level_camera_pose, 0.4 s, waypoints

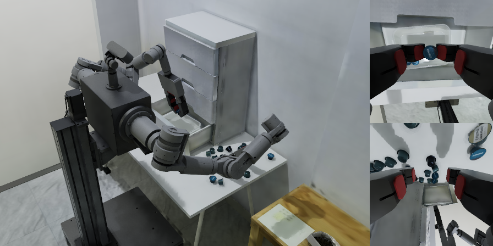R 252 1237 1470, -38 75 54, -82 -1 -57, 106. L -26 1165 1801, 24 97 8, 54 -7 -84, 3. Camera 1316, 0 56 83, 100 0 0
R563809617462575554418499443106 L494791700524597508554493416003

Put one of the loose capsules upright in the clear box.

R563810617461575553418498443106 L491804715521597516556501417000
